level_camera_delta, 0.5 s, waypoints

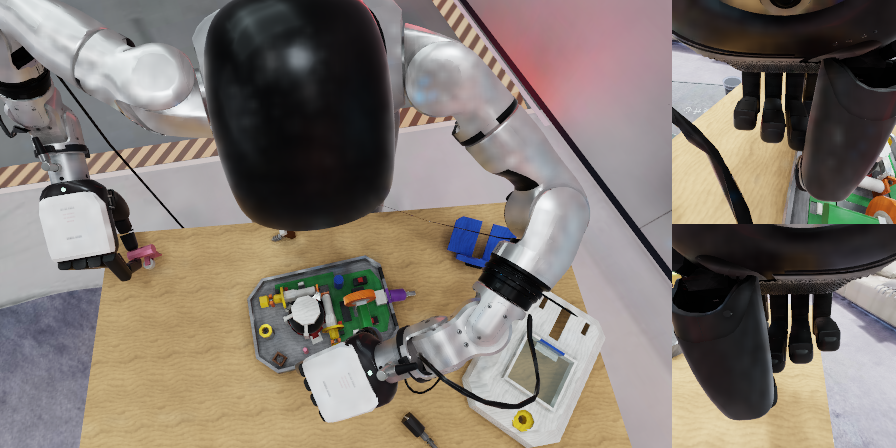R -341 653 225, 14 99 5, 25 2 -97, 15, tips 5 98 210, -9 158 198, -14 78 131, -32 80 122, -51 87 115. L 4 664 67, -3 81 59, 94 -18 29, 24, tips -58 -99 196, -70 -167 185, -50 -79 119, -66 -79 108, -83 -84 96. Camera 895, 0 92 40, 100 0 0

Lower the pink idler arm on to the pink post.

R541494447509498469485t500500500i500500500m500500500r500500500 L500500500500500500509t500499500i500500500r500500500l500500500
